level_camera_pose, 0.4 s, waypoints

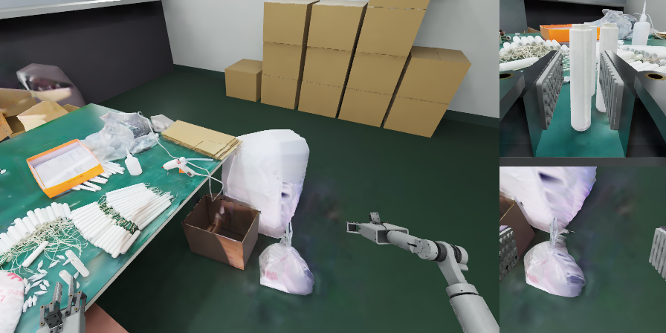R 410 729 555, -4 67 75, 100 2 3, 81. L -522 692 309, -43 -2 90, 90 0 43, 25. Base. Camera 755, 0 63 77, 100 0 0
R603682389496567575600502503081 L369673327457498590590500543025 B500500500

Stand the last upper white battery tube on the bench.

R603682389496567574600502503081 L373656322457498590590499543026
